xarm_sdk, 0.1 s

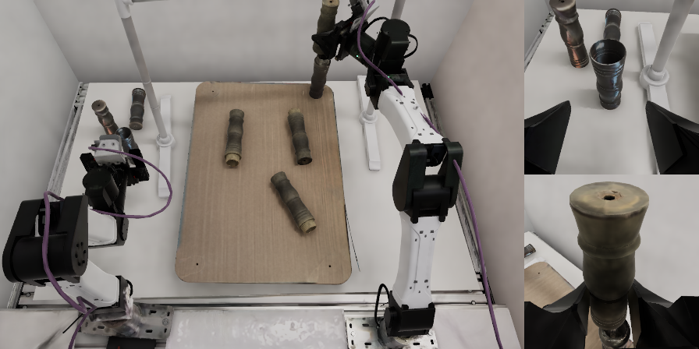R 632 -116 316, 69 72 5, 72 -69 -2, 36. L 370 366 119, 97 17 -15, 17 -99 0, 78. Camera -141 -3 961, 50 1 -87, 5 -100 1
right.set_servo_cartesian([632.3, -116.5, 316.2, -18.5, -86.9, -115.5])
right.set_gripper_position(343)
left.set_servo_cartesian([370.4, 365.9, 119.5, -179.8, -81.1, 9.5])
left.set_gripper_position(743)

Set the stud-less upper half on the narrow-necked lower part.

right.set_servo_cartesian([633.9, -116.5, 314.9, -16.0, -87.0, -118.1])
right.set_gripper_position(0)
left.set_servo_cartesian([370.4, 365.8, 119.6, -179.7, -81.2, 9.4])
left.set_gripper_position(738)
